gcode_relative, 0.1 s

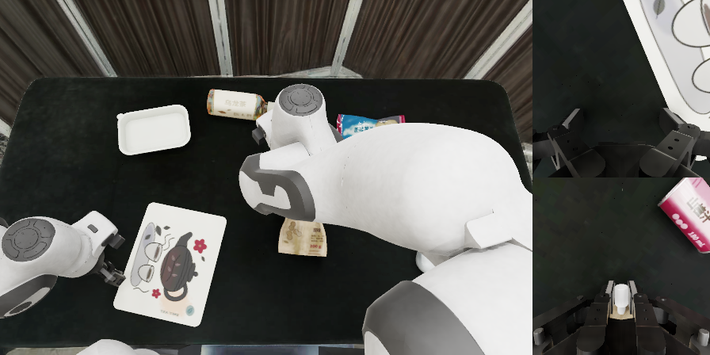R 468 -48 76, 0 0 -100, 61 -79 0, 16. L 248 378 8, 2 6 -100, -56 -82 -6, 85. Camera 149 -7 872, 37 1 -93, 5 -100 1

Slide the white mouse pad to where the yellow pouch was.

T1 G91 G1 X0.8 Y-14.2 Z4.4 A0.0 B0.0 C0.0 S0.2
T2 G91 G1 X0.4 Y-4.2 Z0.3 A0.0 B-0.1 C0.5 S85.0
